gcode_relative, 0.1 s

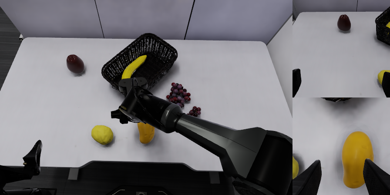R 263 20 119, 29 6 -95, 16 -99 -2, 50. L 122 297 235, 87 5 -49, 2 -100 -6, 100. Camera 24 -22 693, 47 2 -88, 4 -100 0

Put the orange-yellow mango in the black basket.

T1 G91 G1 X-4.7 Y-4.1 Z-2.8 A-0.6 B0.1 C0.4 S49.8
